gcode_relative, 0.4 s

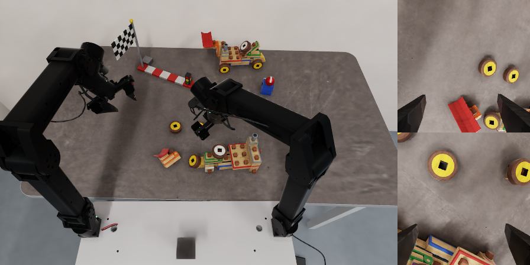R 323 -97 134, 33 -3 -95, 61 -76 23, 87. L 360 207 192, 19 -35 -92, 32 -86 39, 71. Camera -142 -32 836, 52 -1 -86, 0 -100 1

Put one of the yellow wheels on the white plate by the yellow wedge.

T1 G91 G1 X-15.1 Y-16.8 Z10.9 A-2.7 B4.1 C10.5 S87.7
T2 G91 G1 X23.2 Y-43.2 Z-13.5 A-3.2 B7.6 C6.7 S71.8
